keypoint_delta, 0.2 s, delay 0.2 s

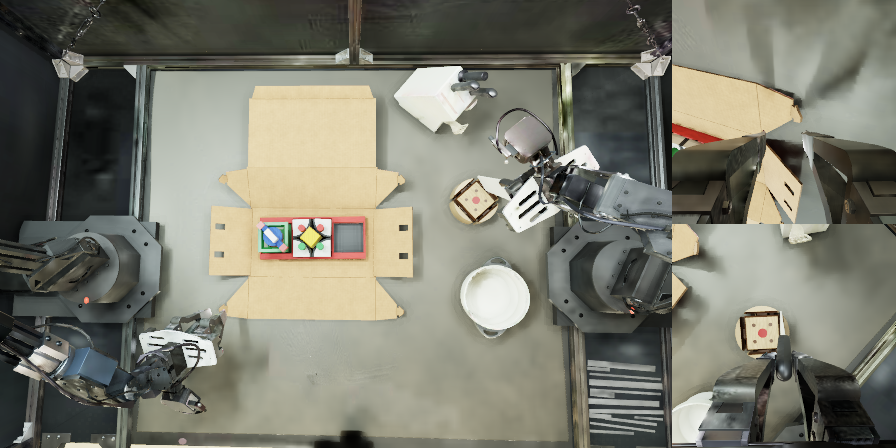R 274 719 135, -15 95 28, 78 -5 62, 13. L -247 807 -84, 32 87 36, -94 35 -1, 27. Camera 860, -3 99 10, 100 3 0

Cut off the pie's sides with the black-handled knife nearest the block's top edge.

R500509501509500507489502491 L500500500495501500504498500
